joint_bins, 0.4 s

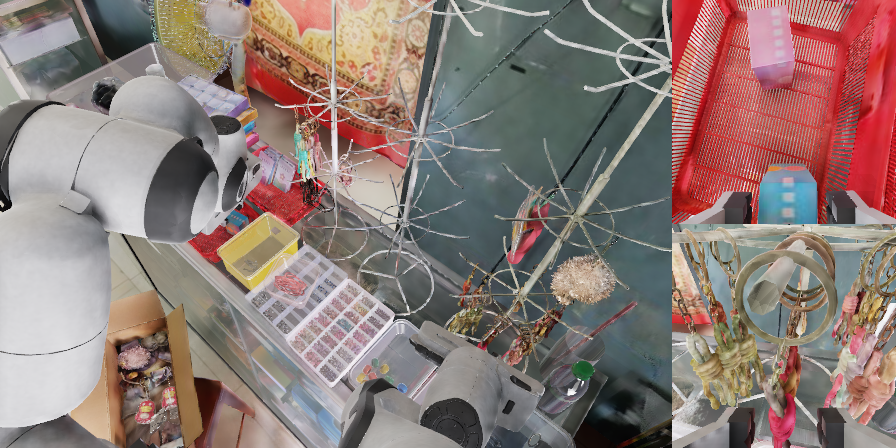R joints 66 35 -25 -129 40 205 44, 540 22 158, 73 11 -67, 15 -99 0, 35. L joints 12 35 21 -119 -8 154 -22, 486 641 68, -4 14 -99, 97 22 -1, 42. Camera 147 -3 888, 46 42 -78, 68 -74 0

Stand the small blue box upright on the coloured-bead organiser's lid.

127 128 128 129 127 128 128 114 130 133 125 129 126 132 129 137
